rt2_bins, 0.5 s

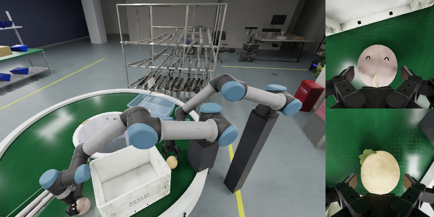R 97 491 70, -43 11 -90, -74 -61 28, 85. L 48 1107 73, 0 -17 -99, -98 22 -3, 85. Camera -535 871 991, 75 -37 -55, -44 -90 0

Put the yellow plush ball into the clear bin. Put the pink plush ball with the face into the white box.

0 123 129 117 128 128 129 0 128 125 115 128 127 128 1
